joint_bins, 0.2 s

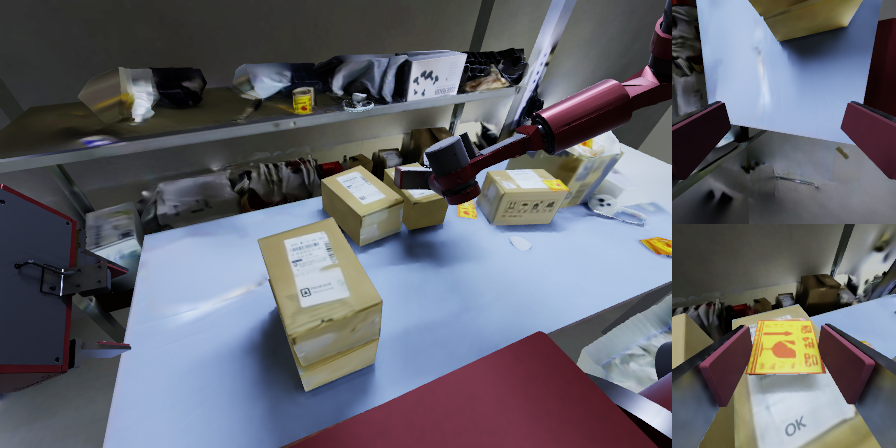R joints 21 60 -38 -108 33 80 119, 635 -477 141, 84 -35 -42, -38 -92 0, 52. L joints -85 80 61 -129 11 -30 -122, 367 157 249, 30 -25 -92, -95 -1 -31, 92. Torso joints 387. Base. Head -22 42. Camera 90 -22 556, 69 -27 -67, -37 -93 0

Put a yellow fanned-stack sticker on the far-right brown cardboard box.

127 129 128 128 127 128 129 133 128 128 128 128 128 128 128 254 128 128 128 128 128 128
